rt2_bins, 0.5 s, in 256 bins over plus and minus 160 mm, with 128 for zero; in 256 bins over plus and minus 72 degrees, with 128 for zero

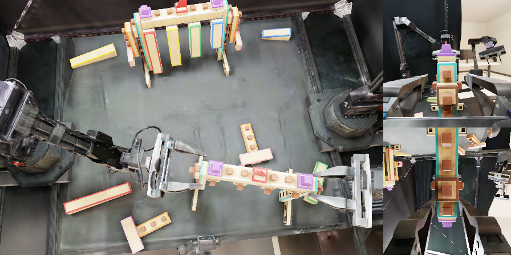R -211 -246 235, 25 93 -26, -97 26 0, 35. L -145 2 230, -26 -92 29, -96 27 -2, 63. Camera -273 25 910, 32 -2 -95, -11 -99 -1

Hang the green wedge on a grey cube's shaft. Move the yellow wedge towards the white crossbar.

0 126 118 131 128 128 128 0 153 165 122 147 144 129 0
